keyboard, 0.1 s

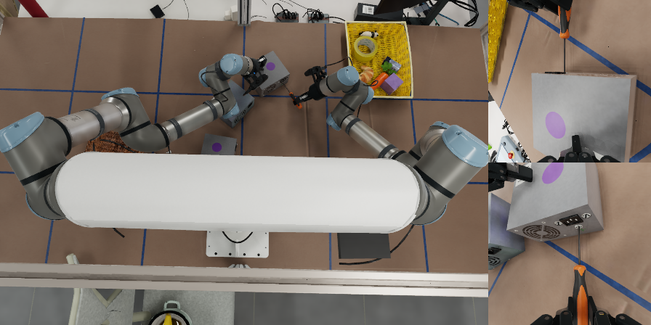R 260 1584 698, -53 85 1, 75 47 46, 24. L 92 1527 835, 43 82 39, -69 57 -44, 0. Camera 1627, 1 97 25, 100 -1 0

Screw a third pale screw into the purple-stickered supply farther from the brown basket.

R> a2 w1 i1 x24
